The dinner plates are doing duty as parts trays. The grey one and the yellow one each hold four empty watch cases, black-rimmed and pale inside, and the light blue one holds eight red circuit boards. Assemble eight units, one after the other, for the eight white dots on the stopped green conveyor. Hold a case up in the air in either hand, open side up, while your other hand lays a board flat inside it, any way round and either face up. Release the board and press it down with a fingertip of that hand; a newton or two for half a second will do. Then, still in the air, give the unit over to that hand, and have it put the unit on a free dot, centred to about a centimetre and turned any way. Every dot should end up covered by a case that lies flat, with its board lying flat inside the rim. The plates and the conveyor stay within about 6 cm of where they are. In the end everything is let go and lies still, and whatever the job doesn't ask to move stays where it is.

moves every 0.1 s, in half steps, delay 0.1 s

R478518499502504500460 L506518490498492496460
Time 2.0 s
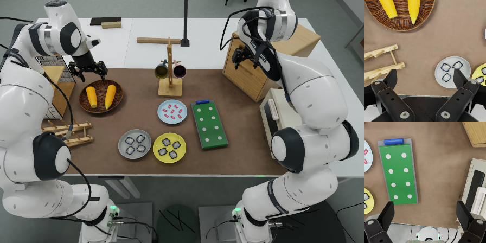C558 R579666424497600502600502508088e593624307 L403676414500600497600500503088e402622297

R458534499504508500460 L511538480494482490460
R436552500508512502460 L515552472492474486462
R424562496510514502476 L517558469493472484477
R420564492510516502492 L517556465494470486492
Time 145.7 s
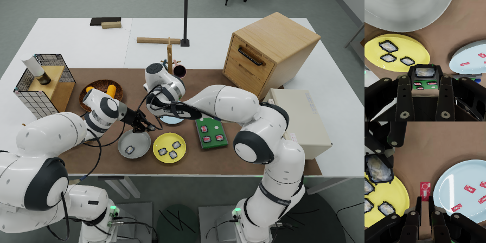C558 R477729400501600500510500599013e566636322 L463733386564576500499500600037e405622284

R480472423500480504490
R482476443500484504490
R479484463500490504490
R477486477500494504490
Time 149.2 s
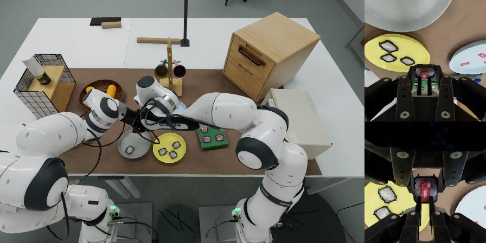C558 R468732386499600500499500600013e564634318 L463733386564576500499500600037e405622284

R504500500500500498540
R502500500500500498540
R502500498498500498528
R502500498498500498515
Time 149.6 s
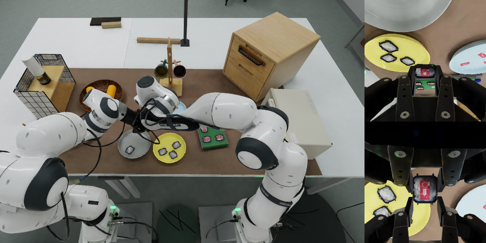C558 R469732386500600500499500600050e564634318 L463733386564576500499500600037e405622284

hold
hold
hold
hold
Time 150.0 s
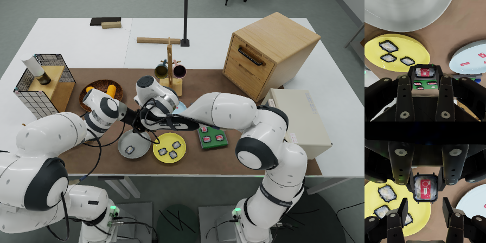C558 R469732386500600500499500600053e564634318 L463733386564576500499500600037e405622284

hold
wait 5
R504498516
R507494534
R505494546
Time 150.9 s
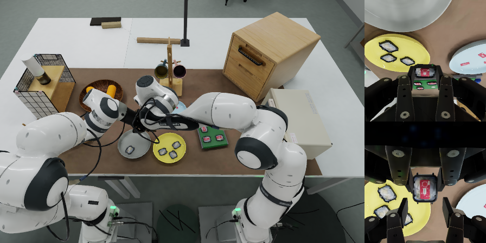C558 R469732387501600500500500600053e564635319 L463733386564576500499500600037e405622284

R500494552
R487500536
R475504519
R476506507
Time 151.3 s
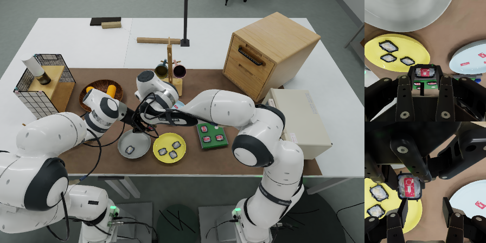C558 R469731392500600500501500600053e563636321 L463733386564576500499500600037e405622284

R482504501
R488502502
R494498502
hold
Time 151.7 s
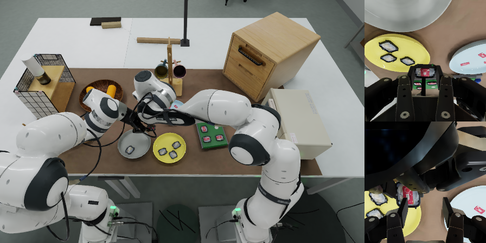C558 R466732393500600499501501600053e561638323 L463733386564576500499500600037e405622284

hold
R500500502
R500506500
R500510500
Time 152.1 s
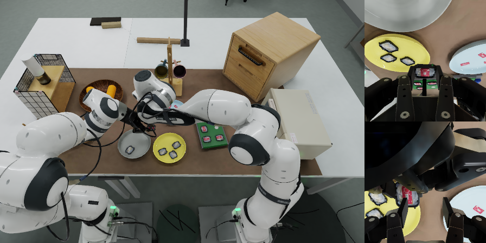C558 R466731393501600500500500600053e561638323 L463733386564576500499500600037e405622284

R500514500
R500516500
R498516500
R498516500
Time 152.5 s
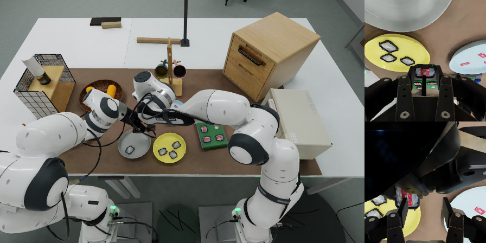C558 R466733393501600499500501600053e561639323 L463733386564576500499501600037e405622284

R498512502
R498510502
R494510502
R490512502
R490512504
R490512504
R490512502
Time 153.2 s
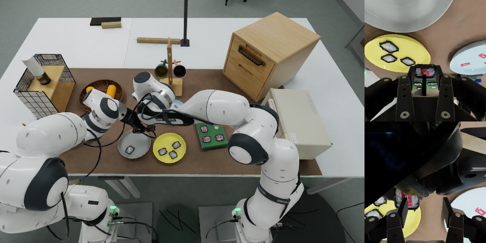C558 R466733393502600499500501600053e560639324 L463733385564577500499501600037e405622284

R492512502
R492512502
R492512502
R494510502
R496510502 L502496502
R498508500 L502496502
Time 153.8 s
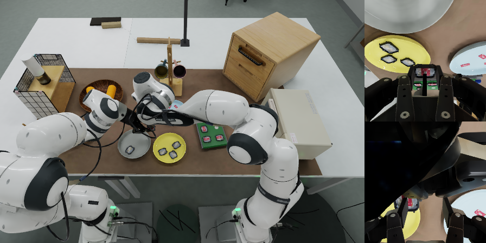C558 R465734393501600499499501600053e560639324 L463734385564577500499501600037e405622284

R500508500 L502494502
R500506500 L502494502
R502506500 L502494502
R502506500 L502494502
R502506500 L502494502
R502506500 L502494502
R502506500 L504494502
R502506500 L504494502
R502506500 L504494502
R504482498 L504494502
R508458498 L502494502
R512450494 L502496500
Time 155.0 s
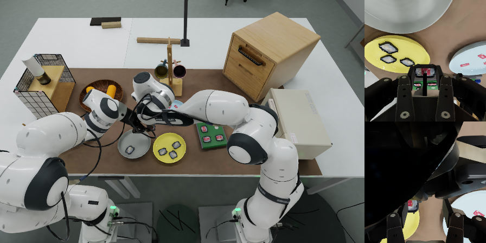C558 R465733394500600500499500600053e560639324 L463733386564577500499500600037e405622285

R518448489 L502500496
R531458469 L496508492
R541466453 L492516490
R541470455 L492518490
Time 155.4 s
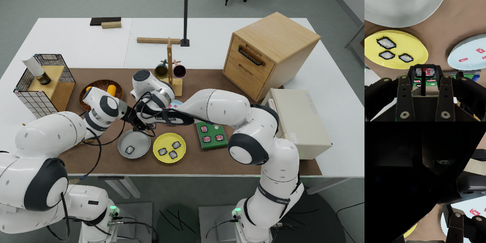C558 R464730393499600501499499600053e561638323 L464731387565576501500499600037e405622284

R539480453 L490520492
R535488453 L490518496
R531488459 L490514500
R527486467 L492510504
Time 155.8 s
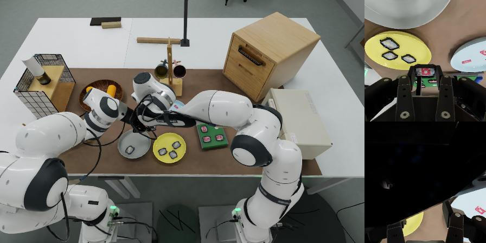C558 R466731390501600500498500600053e562637321 L464733385565576499500501600037e405622284

R523480475 L494504508
R521476479 L498502508
R519474481 L500500504
R519474483500506504500
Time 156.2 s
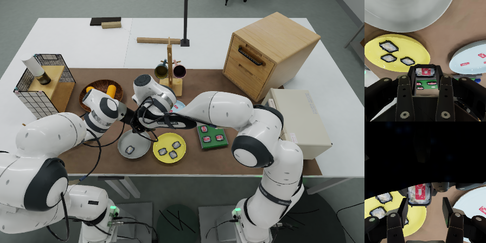C558 R467732388501600500498500600053e563636320 L463733386564576500499500600037e405622284

R516484487
R512498490
R508506494
R502516496
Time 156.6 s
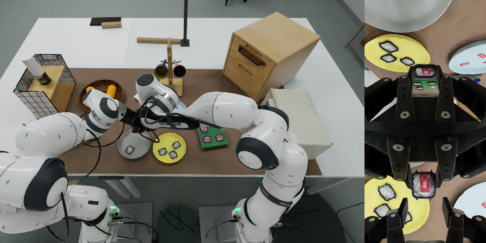C558 R469730387500600500500500600053e565634318 L463733386564576500499500600037e405622284

R498518500
R496520500
R494514502
R494514504
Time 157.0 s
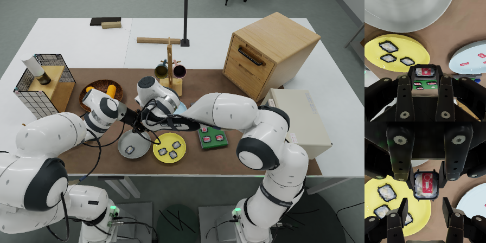C558 R470733386500600500500500600053e565634318 L463733386564576500499500600037e405622284

R492516506
R492514506
R492512506
R492510508
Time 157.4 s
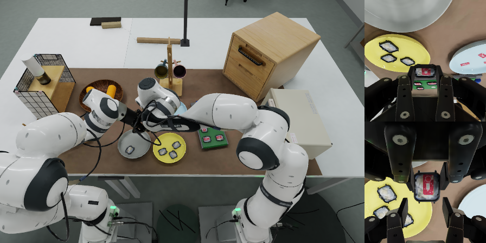C558 R470734385500600500500500600053e565634318 L463733385564576500499500600037e405622284

R490508508
R490506508
R492506508
R492504508
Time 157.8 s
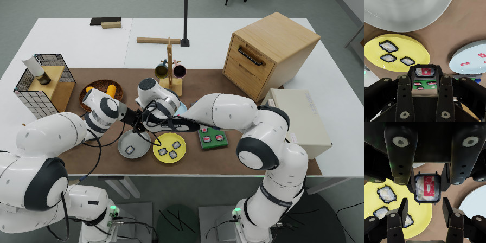C558 R470735385500600500500500600053e565634318 L463733386564576500499500600037e405622284

R492502508
R494498508
R496498506
hold
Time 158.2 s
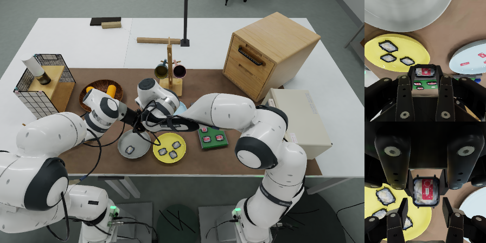C558 R469735386499600500500500600053e564634319 L463733386564576500499500600037e405622284

hold
hold
R504498498
R504498498
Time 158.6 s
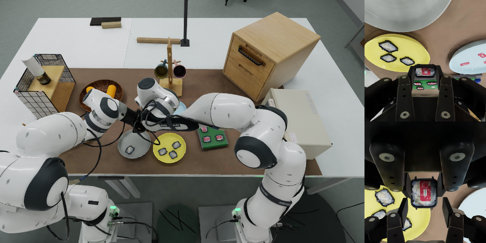C558 R468735387499600500500500600053e564635319 L463733386564576500499500600037e405622284

R504498496
R502498496
R502498496
R502498496
hold
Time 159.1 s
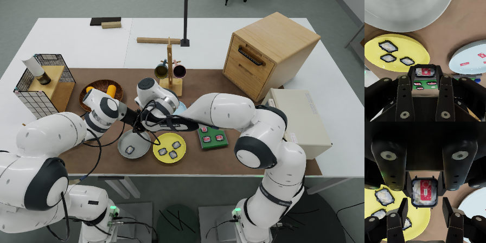C558 R469735387500600500500500600053e564635319 L463733386564576500499500600037e405622284

hold
hold
hold
R502500500500500500460
R502500500500500500460
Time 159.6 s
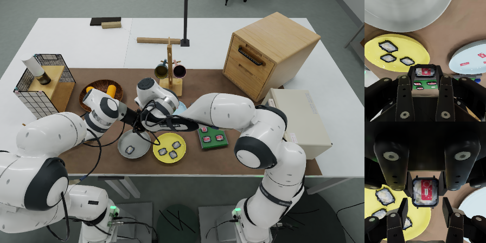C558 R469735386500600500500500600052e564635319 L463733386564576500499500600037e405622284

R502500500500500500460
R502500500500500500463
R502500500500500500464
R502500500500500500464
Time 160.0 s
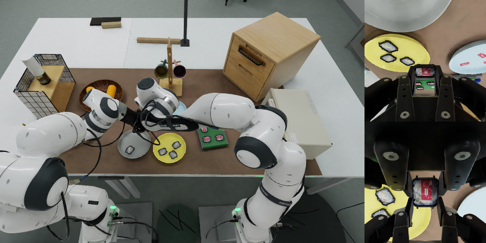C558 R469735386500600500500500600037e564635319 L463733386564576500499500600037e405622284

hold
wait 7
L500500500500500500514
L500500500500500500512
L500500500500500500511
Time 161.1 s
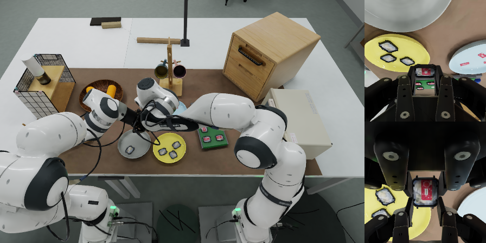C558 R469735386500600500500500600037e564635319 L463733386564576500499500600039e405622284

L500500500500500500507
R514500500 L488496500
R524500501 L476492499
R546500501 L462488499498508500500
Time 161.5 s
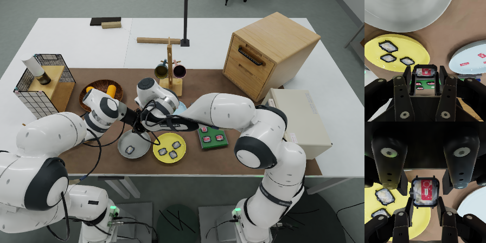C558 R469735387500600500500500600037e564635319 L462733386565576500499501600048e405622285

R564498502 L452484497496518502500
R582498503500494502490 L456486497492530502500
R592498503500492502490 L464492499490538502500
R574498500500492506490 L478500503490534500500
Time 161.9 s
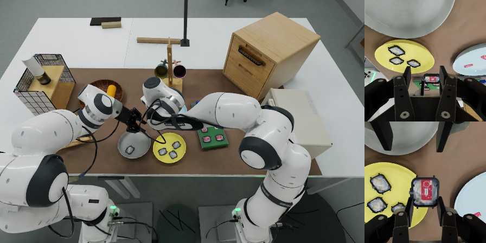C558 R479735388503600500501500600037e568632317 L456731384563577492508504600048e404622286

R576500500500492506490 L484510506490536502500
R578502498500492508490 L484516506488540504500
R566502498500494508490 L486514506490536502500
R570502500500494508490 L486514510490538504500
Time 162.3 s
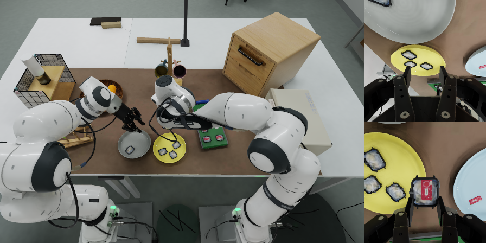C558 R491735390503600499498501600037e573629313 L453731383559577477525510596048e404622294

R576502502502492508490 L484516507488540504500
R564502502502492508490 L486514508490536504500
R570502502502492508490 L488514510490538506500
R574502502502492508490 L488516508490540506500
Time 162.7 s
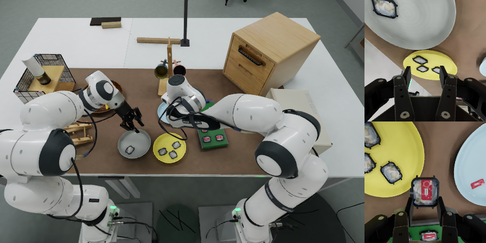C558 R503736391503600499496501600037e578626309 L451733382552577462541516590048e404623303

R562502502502492508490 L492514508492536506500
R568502504502492508490 L494518508492538508500
R572504504502492508490 L496520504492542508500
R560504504502492508490 L500518504494538508500
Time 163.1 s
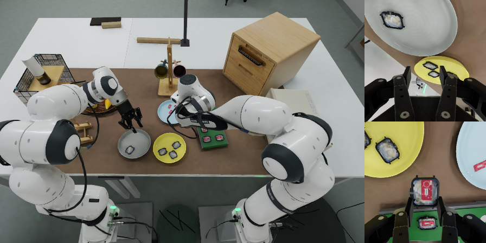C558 R515736392503600499494502600037e582625305 L448734382541577451555522580048e405625311

R566504506502492508490 L504514506511558482500
R572504508504492508490 L508508508525578457500
R560504506504494506490 L506504506527574453500
R566504508504494506490 L504502504532582445500
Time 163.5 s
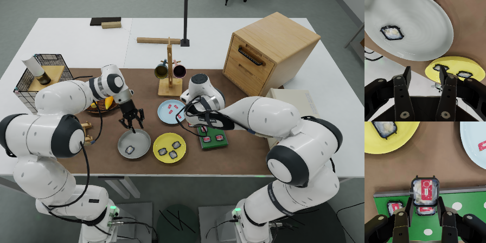C558 R528737394503600498492502600037e585623301 L448736382533576444580508559048e405627317

R570506508504492508490 L502502502536590437500
R560504508504492508490 L504502502532580445500
R566508510504492508490 L498506500517566467500
R570508510504492506490 L494512500504556488500
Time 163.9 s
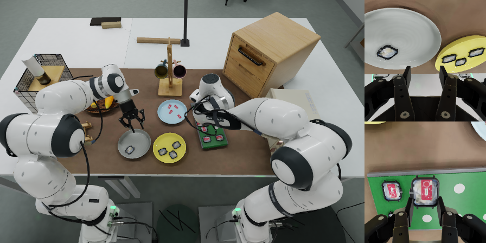C558 R538738395503600498490502599037e588623299 L447736382532577444594481528048e406627317

R558508510504492506490 L496514500500544498500
R564512510504492506490 L500518504498544504500
R568514512504492506490 L500522504496544508500
R558514512504492506490 L502520504496540508500
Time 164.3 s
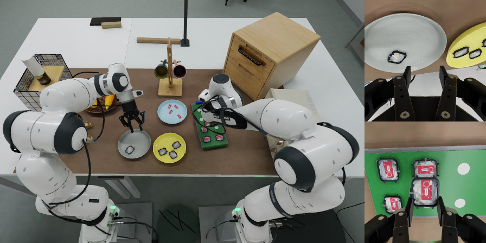C558 R549740396503600498488502599037e590622297 L445737381519577439598480506048e406628321

R560522514504494506490 L502520504496542510500
R556526514504494506490 L502522504498544512500
R542524511504494506490 L502518504498538510500
R526530511506496506490 L504520502500542510500
